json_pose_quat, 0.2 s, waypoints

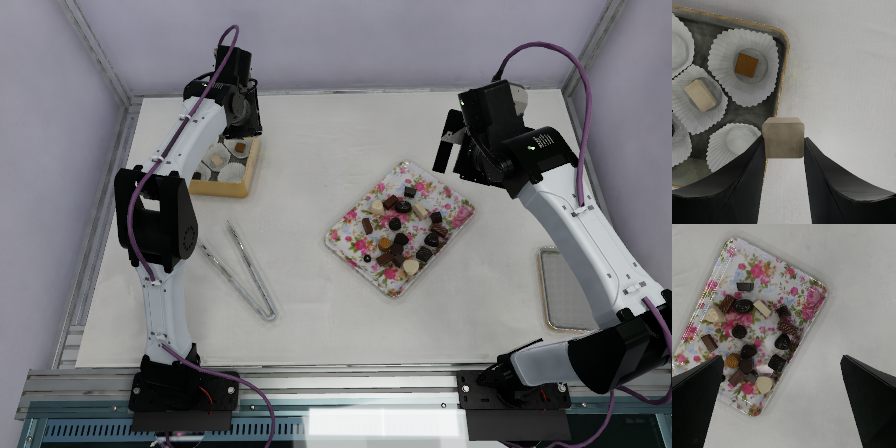R 327 -216 258, 68 -9 -72, -24 -96 -10, 87. L 520 210 129, 59 2 -81, 10 -99 4, 27. Camera -171 0 948, 49 2 -87, 0 -100 -2
{"right": {"position": [0.327, -0.216, 0.258], "rotation": [0.003, -0.919, 0.133, -0.371], "gripper": 0.087}, "left": {"position": [0.520, 0.210, 0.129], "rotation": [0.004, 0.950, 0.053, 0.308], "gripper": 0.027}}

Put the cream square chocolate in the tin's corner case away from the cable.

{"right": {"rotation": [0.003, -0.919, 0.134, -0.372]}, "left": {"position": [0.549, 0.285, 0.124], "rotation": [-0.036, 0.942, 0.160, 0.293], "gripper": 0.020}}
